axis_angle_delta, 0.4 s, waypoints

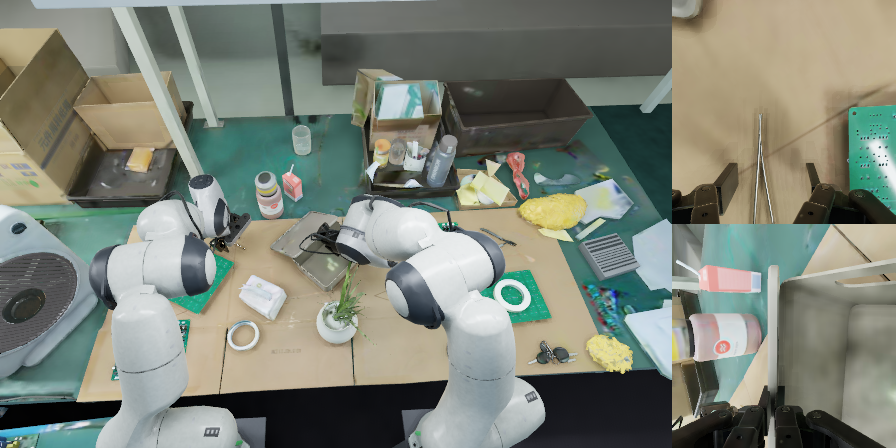R 614 14 102, 56 59 -58, -40 -43 -81, 7. L 651 330 21, 0 -1 -100, -86 51 -1, 60. Camera -84 -9 1210, 56 -3 -83, -5 -100 0

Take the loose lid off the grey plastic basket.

right position: 0.2 0.7 -0.3; rotation: 0.84 0.54 -0.04 0.7; gripper: 0.0
left position: 0.8 0.1 -0.6; rotation: 0.50 0.07 -0.87 1.3; gripper: 6.0
